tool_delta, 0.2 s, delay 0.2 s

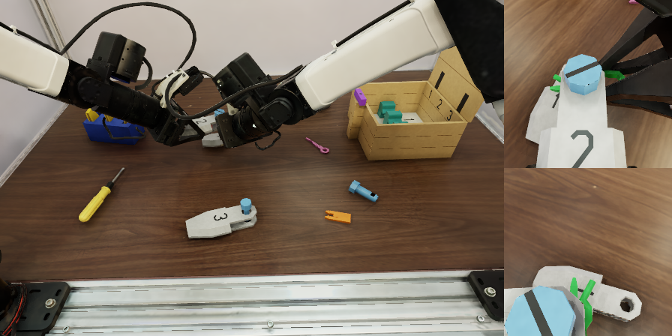R -57 393 565, -39 64 67, 88 4 48, 22. L -134 366 544, 65 64 40, 52 0 -85, 49. Camera 454, -2 66 75, 100 3 0

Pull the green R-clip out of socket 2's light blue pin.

R496491491501502502496 L502502501499501500456
